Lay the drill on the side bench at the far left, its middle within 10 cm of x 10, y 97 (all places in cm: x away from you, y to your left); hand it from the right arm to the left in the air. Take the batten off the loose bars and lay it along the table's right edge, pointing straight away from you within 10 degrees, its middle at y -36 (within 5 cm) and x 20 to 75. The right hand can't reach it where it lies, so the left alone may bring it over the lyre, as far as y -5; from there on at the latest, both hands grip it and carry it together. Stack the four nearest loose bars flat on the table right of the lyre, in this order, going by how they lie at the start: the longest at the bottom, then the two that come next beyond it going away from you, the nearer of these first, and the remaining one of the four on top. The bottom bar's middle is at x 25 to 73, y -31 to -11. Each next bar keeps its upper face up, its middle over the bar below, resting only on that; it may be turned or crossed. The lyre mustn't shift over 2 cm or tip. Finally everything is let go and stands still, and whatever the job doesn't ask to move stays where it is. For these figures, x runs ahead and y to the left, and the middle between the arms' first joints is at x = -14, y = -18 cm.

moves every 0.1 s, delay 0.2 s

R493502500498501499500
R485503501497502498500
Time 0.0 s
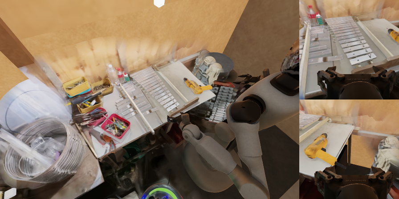C554 R695728466443558559571498570102e762690336 L548732382481560578597499525102e619680253

R474502502496501497500e519500525
R469503502495502496500e558468553
R464505499494501495500
R464512494492500493500e562450600
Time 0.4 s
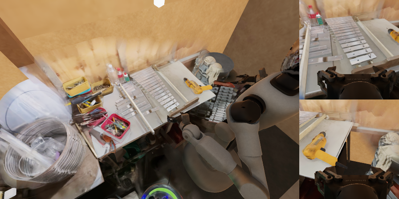C554 R689729467448562558575500567102e767689344 L548732382481560578597499525102e619680253

R463513494492500493500e537467606
R463510497493501494500
R464506500494501494500
R463504502495501495500e483507584
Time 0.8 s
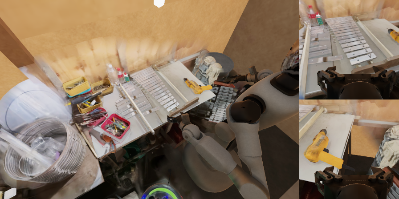C554 R676733467455572553578502563102e787675379 L548732382481560578597499525102e619680253

R465504504495501495500e474512576
R466505504495502495500
R464504506495502495500
R462504504494502496500e453525550
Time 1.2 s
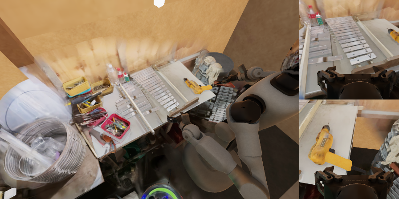C554 R663736467463580547580502560102e779680410 L548732382481560578597499525102e619680253

R464503506495503496500
R464504505494503496500
R463506503494503496500e448516534
R465505506494503496500e453496543
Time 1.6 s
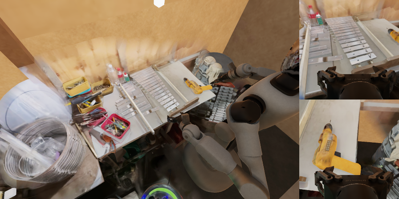C554 R650739468471586541583501556102e761691428 L548732382481560578597499525102e619680253

R465506504494503495500
R467505508495504494500
R468506507495503494500
R472505509496503495500
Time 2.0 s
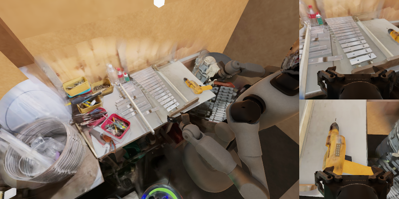C554 R635742468478592533586502551102e743690444 L548732382481560578597499525102e619680253

R481503506497502497500
R485503505498501497500
R485504503497502497500e478482515
R485503503497502498500e479481514
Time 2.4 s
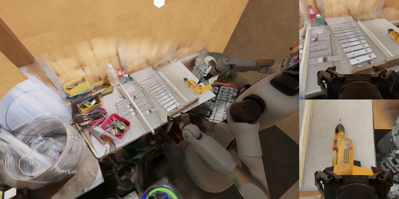C554 R625743470484595527587501549102e729681456 L548732382481560578597499525102e619680253

R489501505499501498500
R494502503
R494502501499501499500e490483509
R495502501e490477511
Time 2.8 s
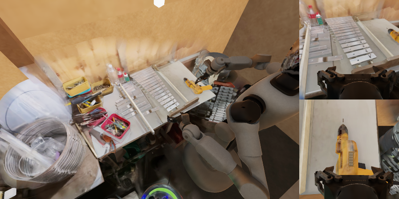C554 R620744471487596525588500547102e721676461 L548732382481560578597499525102e619680253

R494499505500501498500
R495501502
R494501502499501499500e490483507
R495502501e491477509
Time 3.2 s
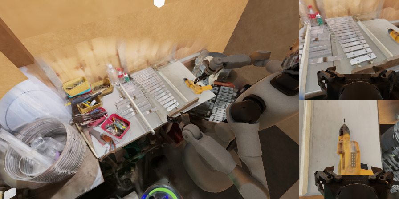C554 R618745471488597523589500546102e718670464 L548732382481560578597499525102e619680253

R497499505
hold
hold
hold
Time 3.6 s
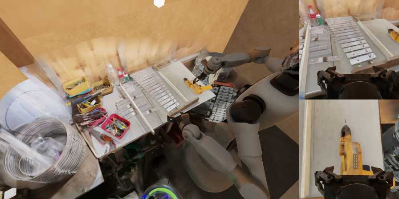C554 R616745471489597523589499545102e715665466 L548732382481560578597499525102e619680253

hold
R499508502499500500500
R499516503
R500527506e494498501
R499534506e492498501
R499533510
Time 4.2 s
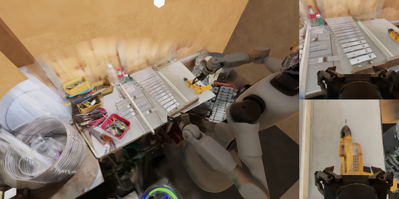C554 R615749472489597522589500545102e714666465 L548732382481560578597499525102e619680253

R499531508
R500528504
R500524503
R500517503
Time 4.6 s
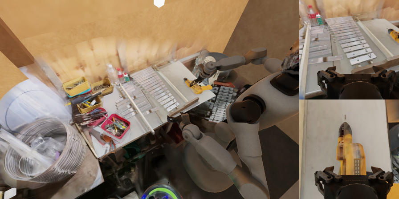C554 R614761475489597522589500545102e712667465 L548732382481560578597499525102e619680253

R500512502
R501506501500500499460e496498501
R501503499500499499460e497496501
R500500500500499500460
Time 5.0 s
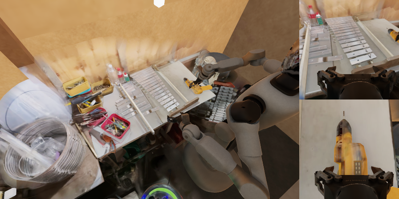C554 R613767476489597522589500545098e710669465 L548732382481560578597499525102e619680253

R500500501500500500460
R500500501500500500460
R500500501500500500460
R500493501
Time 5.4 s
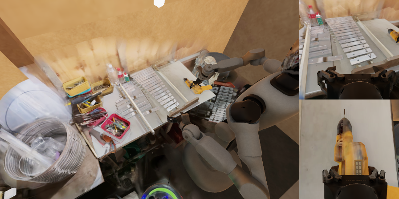C554 R613768476490597521589500546077e710668465 L548732382481560578597499525102e619680253

R500486501
R499476502
R495467504
R492463505
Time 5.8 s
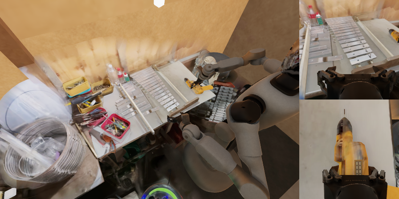C554 R615767475491598520589498546077e710668465 L548732382481560578597499525102e619680253

R492464504
R493469503e499480505
R494472503e499480505
R495481504
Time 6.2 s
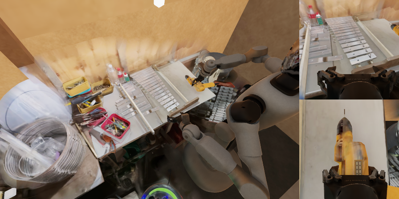C554 R615756475491598520589499545077e711663466 L548732382481560578597499525102e619680253

R496489504
R496493503
R496493503
R496494502
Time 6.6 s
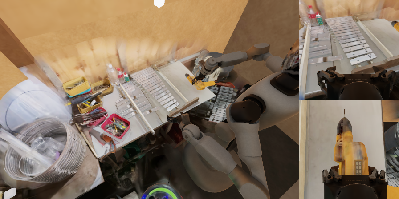C554 R615752475491597520589499546077e711659467 L548732382481560578597499525102e619680253

R497496501
R499498501
hold
hold
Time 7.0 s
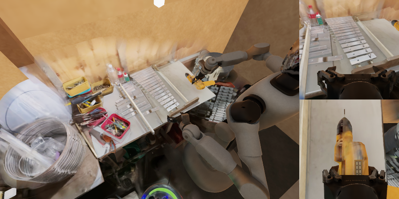C554 R614751476490597521589499546077e712659468 L548732382481560578597499525102e619680253

R493492499502497503490 L502497506499504502500
R487486497504494505490 L505494512498508503500
R479479494506491508490 L508489520498513505500e455490494
R475477492507489510490 L509487524497515506500e444485494
R473478490508488511490 L510487525496516506500
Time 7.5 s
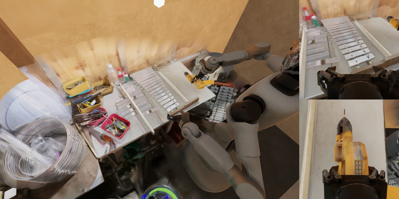C554 R610747476484596525586501551077e712658468 L549730385485561578599502517102e612680252

R472480490509487512490 L510485525496517507500
R472486490508487512490 L509484527497518507500e436483510
R474491490508487511490 L509485527496518507500e433477514
R476494490508487511490 L508487525496517507500
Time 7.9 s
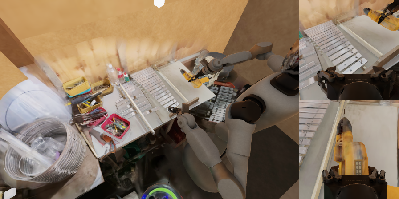C554 R598738473464588532575507566077e715657468 L554724395498564577599512493102e588675254

R475495488508487511490 L508486525496517507500
R475495488508488511490 L508487526496517507500e441470529
R474494489508488511490 L508487526496517507500e442463533
R474494489507487511490e503514496 L507487525496517507500
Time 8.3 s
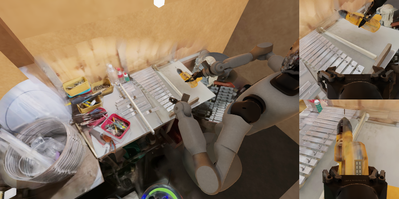C554 R587733471444575534560509579077e717658467 L558719406511569572592520467102e563666262

R474494490508487511490e503515496 L507487525496517507500
R475494492508489511490 L506486527497517507500
R473492492508489512490 L507487526496517507500
R473493491507488511490 L506487526495516507500
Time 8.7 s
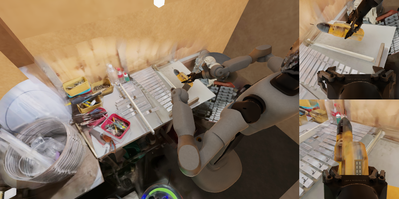C554 R576730467427561531543506590077e717662466 L562713417521574564579526444102e542651278

R475494491507488510490 L505488526495516508500
R479495495506491509490e495511497 L503490526494515509500
R483496495505493508490e496512497 L502491526493514509500
R490498497502496505490 L501491526493513510500
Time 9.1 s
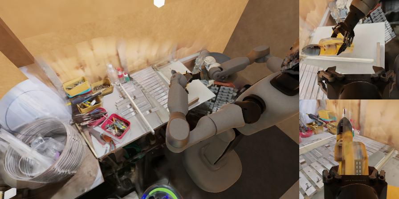C554 R566726464414546523526500597077e716664466 L566708427527581553559529425102e530633300

R495497498 L500493526492512510500
R498498499 L501494526491512510500
R498498498 L500494527491512511500
R498498498 L500494527492512511500
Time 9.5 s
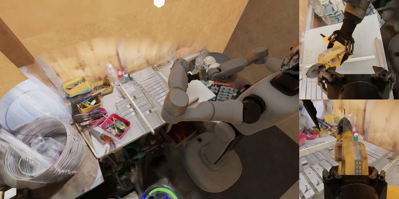C554 R563726463411542520521498598077e715666465 L568705437524590538539527412102e528616324

R498498498 L500493528492512510500
R499498498 L500493527491512510500
R499499499 L499493528492512511500
L497497527492513510500
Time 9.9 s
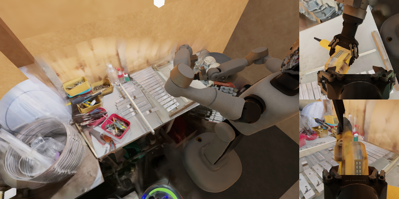C554 R563726463411541520521498598077e715666465 L570703447515596522518519403102e534604348

L496500524492513509500
L495501516496507506500
L493503511497505504500
L492507508496507504500
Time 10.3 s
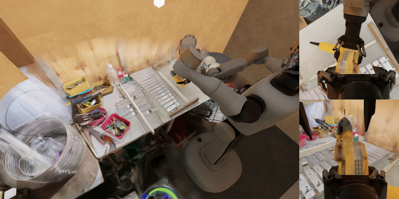C554 R562726463411541520521498598077e715666465 L570702456505599509498509400102e544598367

L494508509496507504500e515497520
L494506507497505503500e513495515
L494504506498504502500
L494503505499503502500
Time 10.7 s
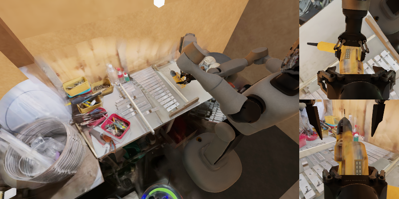C554 R562726463411541520521498598077e715666465 L568705459500600504487503401102e549598374

L495505503499503502500
L496505502498503501500
L496505502498503501500
L496504502e509495507
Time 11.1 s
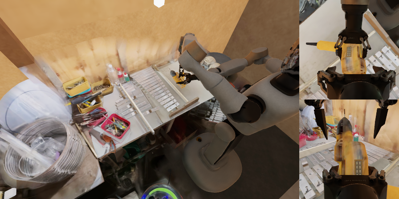C554 R562726463411541520521498598077e715666465 L566706461498600502483502402102e551598377

L498502501e507494504
L498499501
L499499501
hold
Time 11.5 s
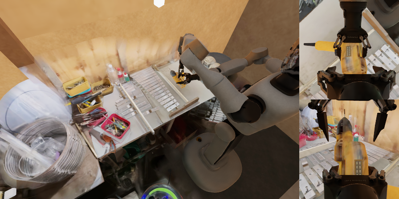C554 R562726463411541520521498598077e715666465 L566707461497600501481500402102e553597379

hold
L498506501
L496513501
L495521500
L496522500499500500500
L497515500
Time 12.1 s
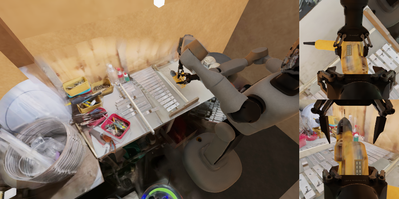C554 R562726463411541520521498598077e715666465 L564710462497600502481501402102e553598380

L498512501
L497513502
L498514500
L499509500
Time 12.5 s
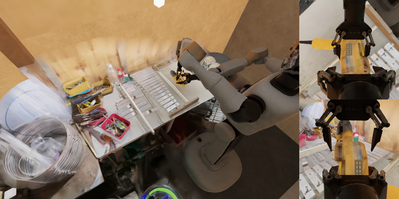C554 R562726463411541520521498598077e715666465 L563716462497600501481500402102e552601382

L499507500
L499507500
L499508499
L499507500
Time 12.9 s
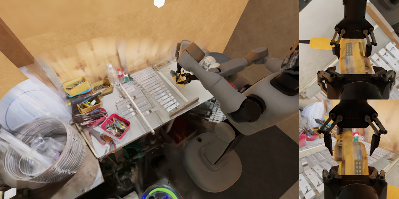C554 R562726463411541520521498598077e715666465 L562720462497600501481500402102e552603383

L499507500
L500507500
L500505500
L500503500499500500460
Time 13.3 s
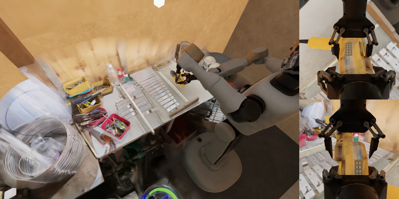C554 R562726463411541520521498598077e715666465 L562722462497600501481500402102e552604383

L500501500499500500460
L500501499499500500460
L501501500500500499460
L501501500500500499460
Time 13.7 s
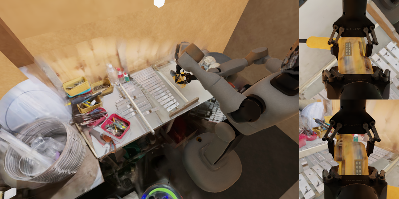C554 R562726463411541520522498598077e715666465 L562723462497600500481499402086e552605384

L501501500500500500460
hold
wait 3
R500499499500500500525
R500499499500500500525
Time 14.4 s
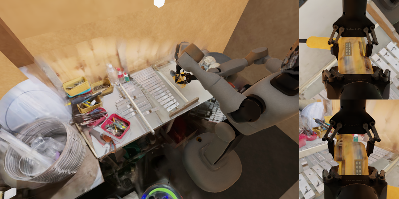C554 R562726463411541520522498598077e715666465 L562723462497600500481499402087e552605384

R501502499500500499522
R503507501500501498507 L500496502
R502506500 L499496504
R502506499 L499496503
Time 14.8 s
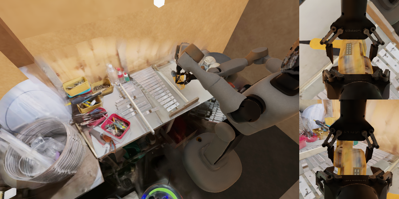C554 R562724463410540521521498598100e715666465 L562725461497600499481498402086e552605384

R502506499 L499496503
R507503498 L499497503
R513501498 L499498502
R519497499
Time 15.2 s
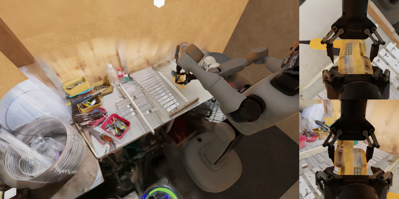C554 R562724463411540520521498598100e715666465 L562724462497600500481499402086e552605384

R520495499
R514497499
R512498500
R513498500
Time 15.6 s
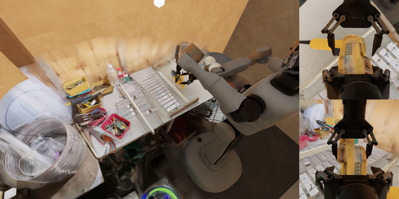C554 R568722461411540520521498598100e720664465 L562724462497600500481499402086e552605384

R513498501
R510499501
R507501502e508503498
R506501502e507503498
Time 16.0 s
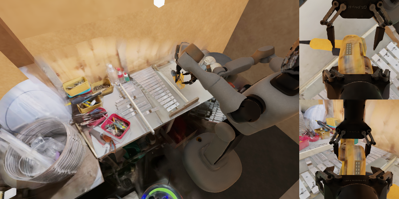C554 R571720460411540520521499598100e724663465 L562724462497600500481499402086e552605384

R507501501
R508501500
R508501500
R507501501
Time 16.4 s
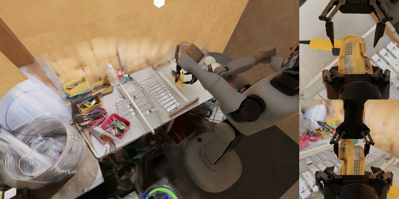C554 R573719460411540520521498598100e726663464 L562724462497600500481499402086e552605384

R505501502
R503502503
R502502503
R502503503
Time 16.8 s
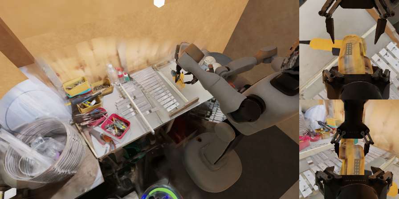C554 R575718459411540520521498598100e728663464 L562724462497600500481499402086e552605384

R502503503
R502502503
R502502502
R501502501
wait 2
